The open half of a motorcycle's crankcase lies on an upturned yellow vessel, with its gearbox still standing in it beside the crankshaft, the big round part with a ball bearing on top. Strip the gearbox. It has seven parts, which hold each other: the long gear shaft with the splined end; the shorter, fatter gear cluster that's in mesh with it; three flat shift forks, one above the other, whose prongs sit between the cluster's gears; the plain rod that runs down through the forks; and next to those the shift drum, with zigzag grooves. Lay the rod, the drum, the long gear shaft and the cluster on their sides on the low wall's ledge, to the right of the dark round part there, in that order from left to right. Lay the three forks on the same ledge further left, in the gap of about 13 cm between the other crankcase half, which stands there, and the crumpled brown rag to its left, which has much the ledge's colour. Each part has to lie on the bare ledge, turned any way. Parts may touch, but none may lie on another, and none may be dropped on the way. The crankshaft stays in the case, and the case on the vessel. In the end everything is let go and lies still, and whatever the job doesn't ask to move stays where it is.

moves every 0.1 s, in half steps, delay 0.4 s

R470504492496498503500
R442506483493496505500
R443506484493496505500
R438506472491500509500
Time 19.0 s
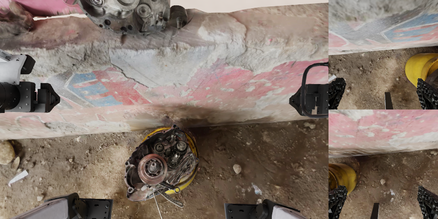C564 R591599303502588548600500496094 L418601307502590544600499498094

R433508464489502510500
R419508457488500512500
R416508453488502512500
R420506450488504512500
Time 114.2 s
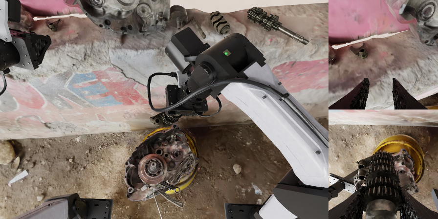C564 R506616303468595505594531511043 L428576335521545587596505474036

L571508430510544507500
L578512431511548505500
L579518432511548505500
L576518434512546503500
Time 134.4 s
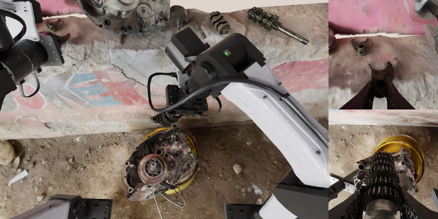C564 R506616303468595505594531511043 L431581341499545589600500502017

L486522529502488501500
L484522530502488501500
L486522529502488501500
L486520529502488501500
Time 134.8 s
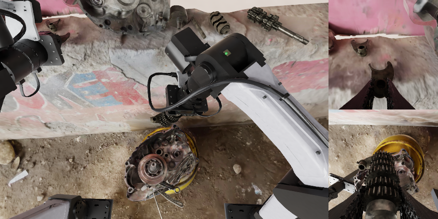C564 R506616303468595505594531511043 L431581341499545589600500502017

L488520530502488501500
L486522529502488501500
L486522529502488501500
L486520529502488501500
L486522529502488501500
L486522529502488501500
L486520529502488501500
L486520529502488501500
L486522529502488501500
L486520529502488501500
L486520529502488501500
L485522531502488501500
L485522531502488501500
L486522529502488501500
L486520529502488501517
L486520529502488501517
L486522529502488501510
L486524529502488501500
L484524528499488502500
L485526526499488502500
L488500506499490502500
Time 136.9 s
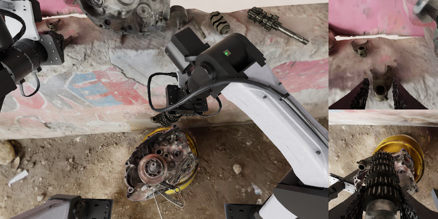C564 R506616303468595505594531511043 L431580341499544590600500502033

L492472485499494502500
L502462459499508506500
L515458441501524507500
L515484450498522508500
L525500452497530510500
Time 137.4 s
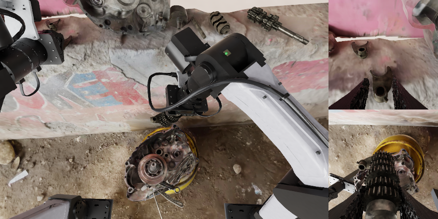C564 R506616303468595505594531511043 L431579341499544590600500502033

L535512455497538510500
L545530453497546512500
L553544450497552512500
L559564455494554513510
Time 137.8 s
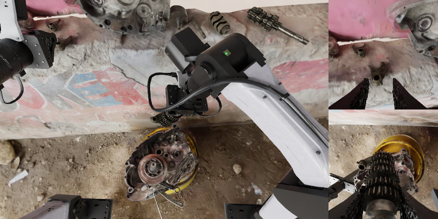C564 R506616303468595505594531511043 L433572332507542591600501492033

L562574463494554513510
L562584468494556513506
L560586471495556511500
L559586473497556510500
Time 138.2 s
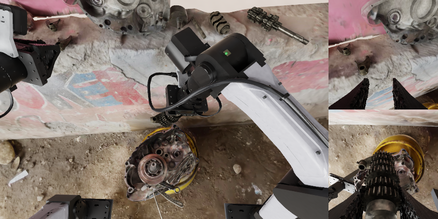C564 R506616303468595505594531511043 L439572323525541588595506470036

L559586475500554509500
L542564487501540507500
L543560489504540506500
L548562488506542505500
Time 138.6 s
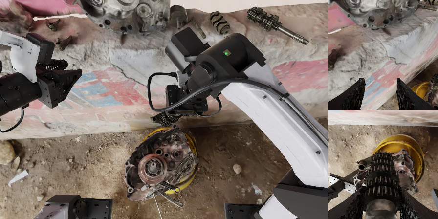C564 R506616303468595505594531511043 L449582316546545576583509445043

L541562493503536504500
L545568488502538505500
L553568487505544504500
L547566489502538505500
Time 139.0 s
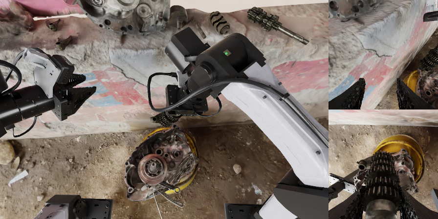C564 R506616303468595505594531511043 L455591312560547565569510428043

L549578490500540504500
L554582490499544506500
L546576491497538505500
L552580489497542505500
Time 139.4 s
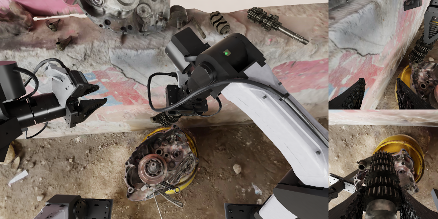C564 R506616303468595505594531511043 L461599308570548553555512417043

L556582485497546505500
L548572488496538505500
L551576487496538505500
L554574484496540505500
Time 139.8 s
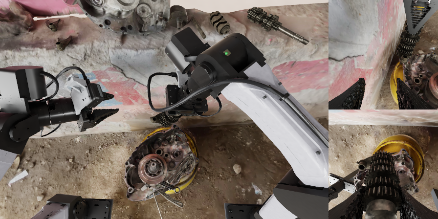C564 R506616303468595505594531511043 L467606306577550540538514409043

L568578484496538505500
L568576488494532504500
L550558493495520502500
L542550500495512502500
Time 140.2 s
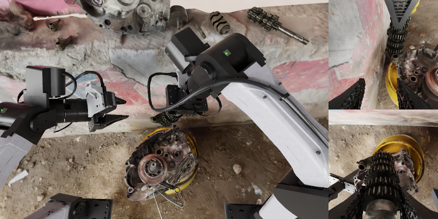C564 R506616303468595505594531511043 L474613305582551525520516403043

L537550502494506504500
L531550499492504503500
L528552502489500504500
L524554505488498506500
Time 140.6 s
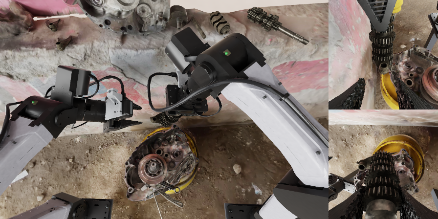C564 R506616303468595505594531511043 L483618303584552513504517402043

L523554507488496507500
L515554505488496507500
L513554506487494509500
L515556505487494509500
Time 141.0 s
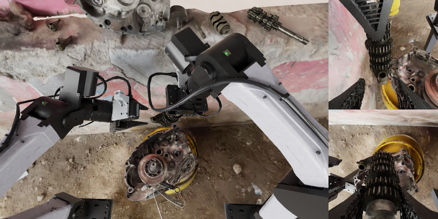C564 R506616303468595505594531511043 L488619302586550510500520402043

L520558505487496509500
L520560505487496509500
L513558506487494509500
L507554503488494507500
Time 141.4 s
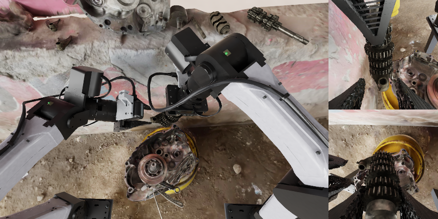C564 R506616303468595505594531511043 L490619303586550510500520402043

L503552504488494507500
L503550504488494507500
L503548504489496508500
L504548502489496508500
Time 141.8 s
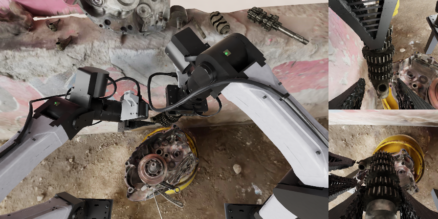C564 R506616303468595505594531511043 L493620303586550509500519402043

L502548501489496508500
L502550501489496508500
L502550501489496508500
L502550501489496510500
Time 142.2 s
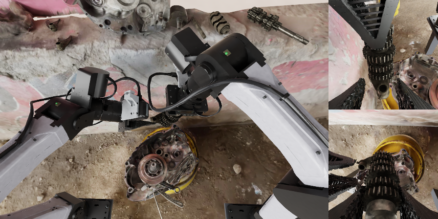C564 R506616303468595505594531511043 L493621303586550510500519402043

L502550501489496510500
L502548501489496510500
L502548501489496508500
L502548501489496508500
L502548501488496507500
L502548501488496507500
L502548501488496507500
L502548501489496508500
L503548499489496508500
L502542501489496508500
L504534502492496507500
L504532502493498505500
L504532502493498505500
L502532501493498505500
L502530501493498505500
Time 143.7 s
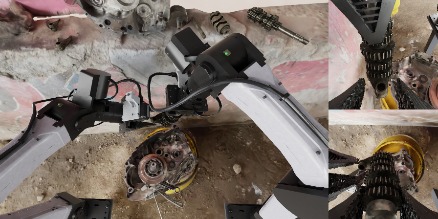C564 R506616303468595505594531511043 L493623303586551510501517402043

L502530501493498505500
L506544505489496508500
L511554510486496511500
L512560512485496513500
L508550511489496510500
L505534509494496508500
L504522506497496505500
L499504502502498501500
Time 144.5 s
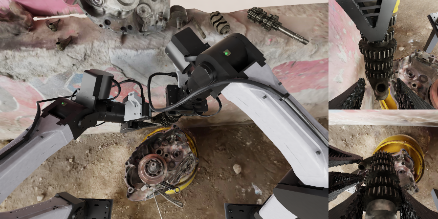C564 R506616303468595505594531511043 L494625304585553508501514401043

L496488498504500497500
L496488498
L497488496
L500490496
